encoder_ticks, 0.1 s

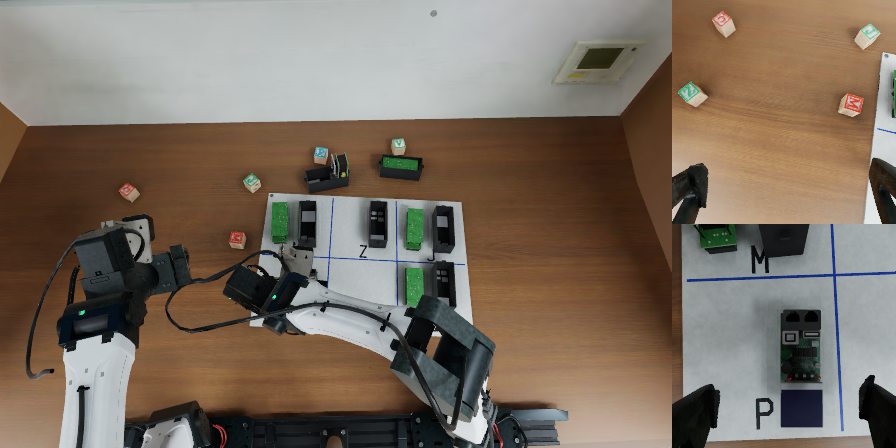R joints 60 111 78 -45 26 66, 262 62 76, 47 -5 -88, -13 -99 -1, 84. L joints 12 59 49 -40 1 2, 287 306 194, 63 12 -77, 19 -98 0, 94. Camera -6 -3 899, 45 -2 -89, -3 -100 0
2734,3311,2938,1537,2349,2794,84,2189,2717,2610,1591,2055,2073,94

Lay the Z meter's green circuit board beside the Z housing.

2731,3294,2925,1534,2365,2786,84,2189,2717,2610,1591,2055,2073,94
